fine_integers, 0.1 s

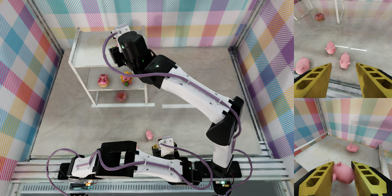R 387 106 382, 82 46 -33, 49 -87 1, 38. L 99 -63 58, 79 15 -59, 18 -98 -1, 52. Camera -107 1 854, 50 1 -87, -1 -100 -1
38730,10554,38234,-22698,-6122,-16186,3819,9920,-6266,5801,-27149,-2419,-13750,5244

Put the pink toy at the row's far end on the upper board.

42688,10310,36426,-24037,-4339,-16669,3534,9920,-6266,5797,-27150,-2429,-13752,5208
